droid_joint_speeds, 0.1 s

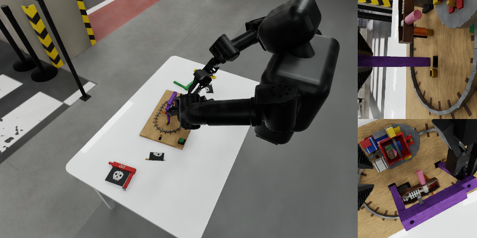R joints -59 -53 77 -121 -40 62 7, 454 -108 160, 38 34 -86, 91 -29 29, 19. L joints -75 16 -136 -93 -74 45 -74, 510 49 127, 83 13 -54, -16 99 -1, 14. Camera 49 745 1082, 31 -55 -78, -87 -50 0

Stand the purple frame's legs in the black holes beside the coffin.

[0.00, 0.00, 0.00, 0.00, 0.00, 0.00, 0.00, 0.81, 0.12, 0.09, 0.17, 0.04, -0.22, -0.17, -0.05, 1.00]
